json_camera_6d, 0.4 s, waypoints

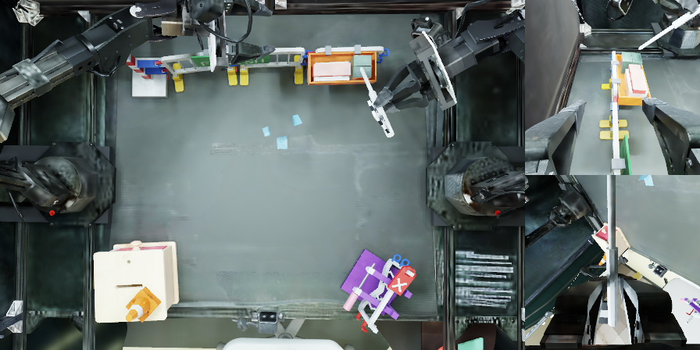R 208 -122 610, -79 42 44, 60 44 67, 11. L 9 -262 639, 97 -5 25, 6 100 -3, 56. Camera 853, -3 -2 -100
{"right": {"position": [0.208, -0.122, 0.610], "rotation": [-0.088, -0.791, 0.605, 0.601, 0.442, 0.666], "gripper": 0.011}, "left": {"position": [0.009, -0.262, 0.639], "rotation": [0.252, -0.047, -0.967, 0.060, 0.998, -0.033], "gripper": 0.056}}

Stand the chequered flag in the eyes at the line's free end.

{"right": {"position": [0.239, -0.161, 0.578], "rotation": [0.116, -0.566, 0.816, 0.318, 0.800, 0.509], "gripper": 0.000}, "left": {"position": [0.009, -0.262, 0.639], "rotation": [0.252, -0.047, -0.966, 0.060, 0.998, -0.033], "gripper": 0.057}}
